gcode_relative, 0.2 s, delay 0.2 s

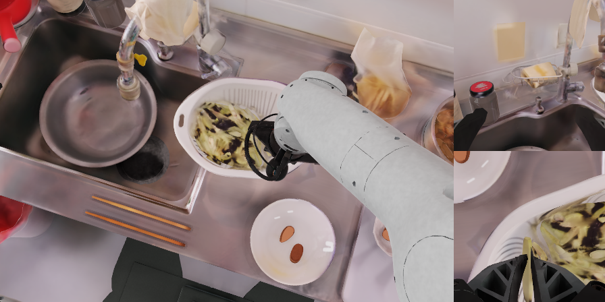R 414 -54 150, 1 7 -100, 13 99 7, 8. L 365 499 281, 83 -49 -26, -51 -86 -1, 82. Camera 173 -25 937, 27 9 -96, 31 -95 0

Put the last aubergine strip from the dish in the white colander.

T1 G91 G1 X22.1 Y-0.1 Z-2.8 A-1.9 B0.0 C6.0 S4.6
